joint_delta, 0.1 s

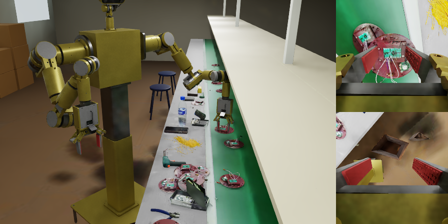R joints -57 84 -108 115 24 -143 -148, 417 -435 272, 1 -1 -100, -1 -100 1, 83. L joints -111 -63 118 -95 -34 101 44, 452 498 93, -1 0 -100, -95 -31 1, 56. Torso joints 319. Base. Camera 1442 -1013 855, -66 67 -34, 71 70 0

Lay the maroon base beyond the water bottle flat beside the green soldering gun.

L487439544487540529412479 B500500500
